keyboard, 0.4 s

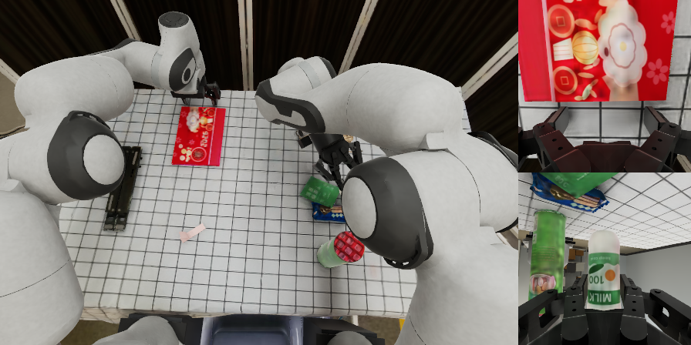R 231 697 249, 47 34 -81, 86 1 50, 36. L -199 831 580, 0 100 -1, -100 0 5, 85. Camera 838, 0 93 37, 100 0 0

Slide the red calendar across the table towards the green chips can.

R> x36 L> a4 s21 q4
